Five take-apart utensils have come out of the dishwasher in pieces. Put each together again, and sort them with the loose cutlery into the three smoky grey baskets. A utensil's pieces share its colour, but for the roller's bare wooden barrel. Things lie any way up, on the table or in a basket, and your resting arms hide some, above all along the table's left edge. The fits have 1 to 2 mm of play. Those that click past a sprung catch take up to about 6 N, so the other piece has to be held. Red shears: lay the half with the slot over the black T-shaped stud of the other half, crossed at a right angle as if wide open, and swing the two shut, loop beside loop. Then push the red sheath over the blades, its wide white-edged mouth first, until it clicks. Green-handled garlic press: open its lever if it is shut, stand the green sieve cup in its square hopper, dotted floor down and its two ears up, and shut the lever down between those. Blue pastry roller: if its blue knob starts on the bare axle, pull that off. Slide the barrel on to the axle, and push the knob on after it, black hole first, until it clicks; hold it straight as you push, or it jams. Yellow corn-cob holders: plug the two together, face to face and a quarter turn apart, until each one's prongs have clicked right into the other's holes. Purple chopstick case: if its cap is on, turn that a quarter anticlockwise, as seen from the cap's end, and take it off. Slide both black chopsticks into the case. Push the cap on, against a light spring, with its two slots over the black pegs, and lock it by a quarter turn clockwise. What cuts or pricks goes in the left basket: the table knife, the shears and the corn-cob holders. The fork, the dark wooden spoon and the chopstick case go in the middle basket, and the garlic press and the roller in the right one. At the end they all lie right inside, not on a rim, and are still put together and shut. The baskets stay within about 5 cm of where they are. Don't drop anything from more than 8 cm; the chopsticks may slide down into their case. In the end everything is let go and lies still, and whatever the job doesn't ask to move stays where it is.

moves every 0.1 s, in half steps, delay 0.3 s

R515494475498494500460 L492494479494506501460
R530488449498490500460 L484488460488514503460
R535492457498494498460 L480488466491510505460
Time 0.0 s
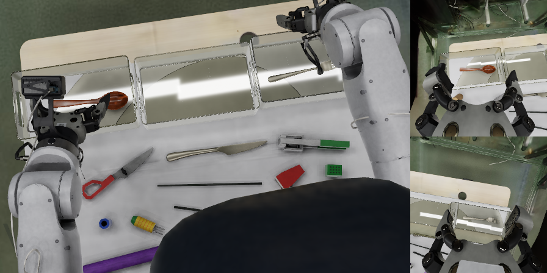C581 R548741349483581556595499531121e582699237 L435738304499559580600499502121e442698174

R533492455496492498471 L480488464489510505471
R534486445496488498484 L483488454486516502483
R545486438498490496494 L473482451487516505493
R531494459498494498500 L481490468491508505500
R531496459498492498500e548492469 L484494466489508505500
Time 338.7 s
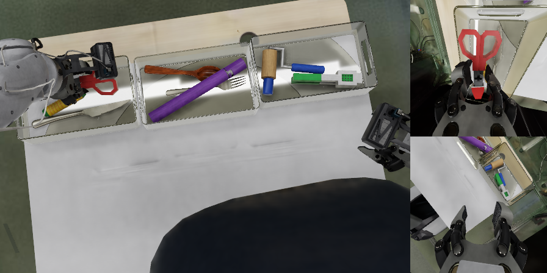C581 R571727281445576535549495587060e644636205 L432763314520596521520517403027e417640253

R507502507498506498500 L498530498
R509504507496506498500 L496522500
R511504507496506498500 L496520502
R511504509496506496500 L496518500
R509502507498506498500 L496514500
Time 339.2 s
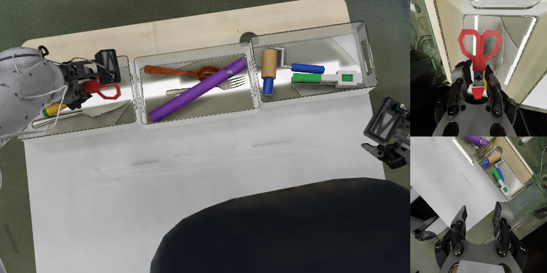C581 R573729282449579535554497584060e644636205 L432770314520596521520517404027e420647253

R507502507498506498500 L496506500498500502514
R511506507496508498500 L496504498498500502513
R511506507496506498500 L496504498500500502510
R509504507498506498500 L496502498
R503500506 L496502498
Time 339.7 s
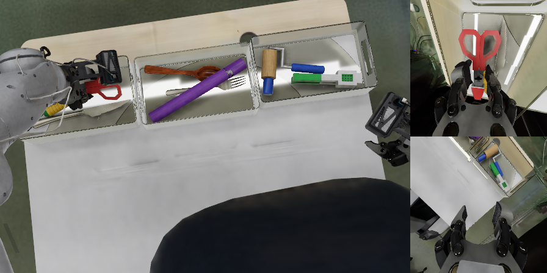C581 R576730283453581535558498581060e644636206 L432772315519596520520516403037e422650253

L494500499
L494500501
L494500501
L494500499
L494500499
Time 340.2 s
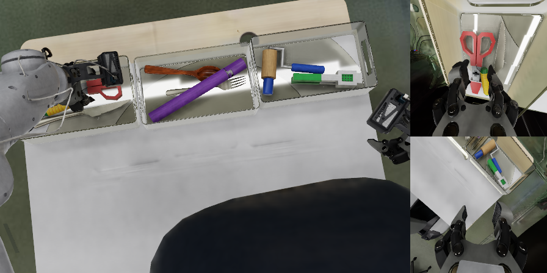C581 R577731284455582536560498580060e644636207 L432773314519596520520517403038e422650253

L494500499
L494500499
L494500499
L494500499
L494500499
L494500499
L496500500
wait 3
R508504503498504498500
R515510506494510495500
R519512508494512495500 L498470500
R519510508494510495500 L498440500
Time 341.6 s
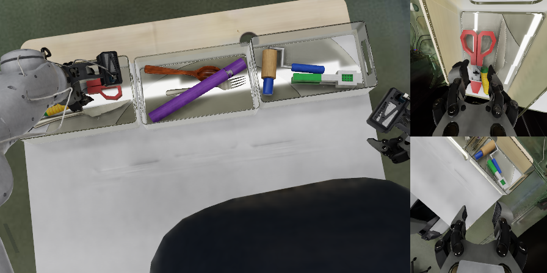C581 R578731284457583536562499578060e644636207 L431773314519596520520517403038e421648253

R512508503496506496500 L499448508
R508506505498506498500 L499452494500494496521
R510506503496506498500 L497444474500488496521
R512506503496506498500 L493438475502486496513
R510506505498506498500 L492452459501480492500
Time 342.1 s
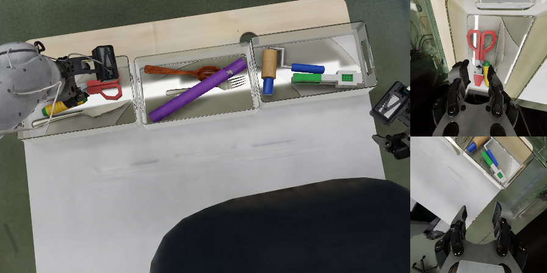C581 R581733286462586536568500573060e644637209 L431762312519596521523516404051e414638251

R510506505498506498500 L488466442501472490500
R508504501 L489480451501480494500
R508506501496504498500 L491480453501480492500
R510506503496506496500 L488474444501472490500
R508504505 L487482452499478494500
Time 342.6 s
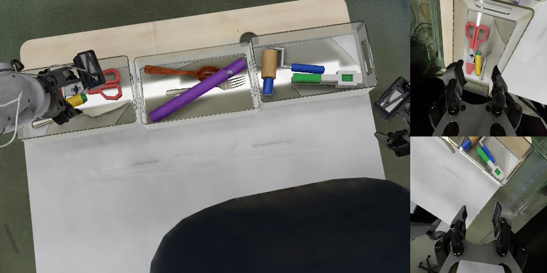C581 R583734287465587536571500570060e644637210 L428753303519595525540516410059e404627243

L493480453501480492500
L488474446503474490500
L487482450499480492500
L491480455501480490500
L488474446503472488500
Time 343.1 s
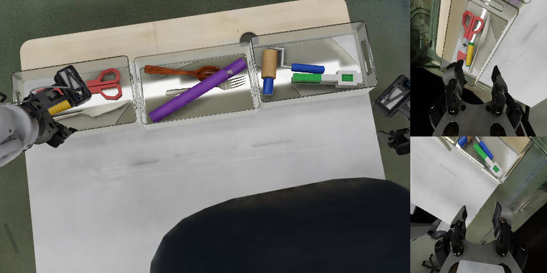C581 R585735287468588535573499568060e644637211 L425747288520593531561513422059e393622230

L489484451499478490500
L491480455501480490500
L487476452501476490500
L489482453501478490500
L494482465503482492500e481518417
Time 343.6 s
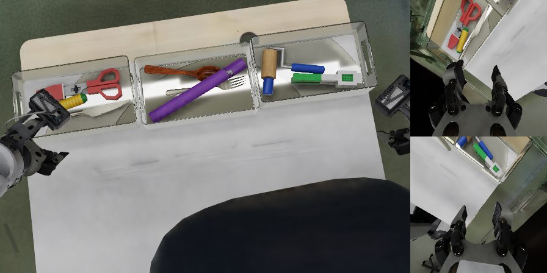C581 R585735287468588535573499568060e644637211 L422742278521591536575509434059e385621215

L493484469501484492500
L495486473501486492500
L494488479503490494500
L498492486502494496500
L497494490500494496500
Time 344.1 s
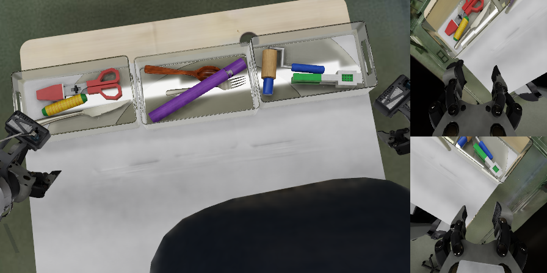C581 R585735287468588535573499568060e644637211 L420738268521589540585504448059e381625195

L499494490500494496500
L497494490500494498500
L499492490500494498500
L499490494502494496500
L499492494502496496500
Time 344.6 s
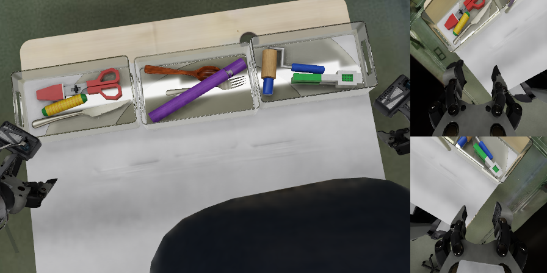C581 R585735287468588535573499568060e644637211 L419737263521589541588501453059e381631181

L498498496
hold
hold
hold
hold
